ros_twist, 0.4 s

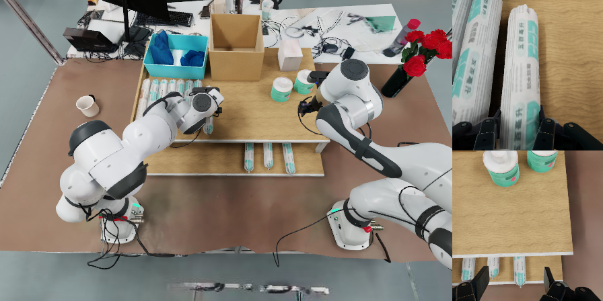R 311 -294 397, 27 -1 -96, -2 -100 0, 69. L 464 138 183, 50 1 -87, 3 -100 0, 41. Camera -279 26 1223, 45 2 -89, 2 -100 -1

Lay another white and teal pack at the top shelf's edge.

right_twist: {linear: {x: -0.104, y: 0.098, z: -0.038}, angular: {x: -0.02, y: -0.10, z: 0.05}}
right_gripper: {position: 0.070}
left_twist: {linear: {x: 0.089, y: 0.013, z: -0.001}, angular: {x: 0.00, y: 0.19, z: -0.01}}
left_gripper: {position: 0.000}
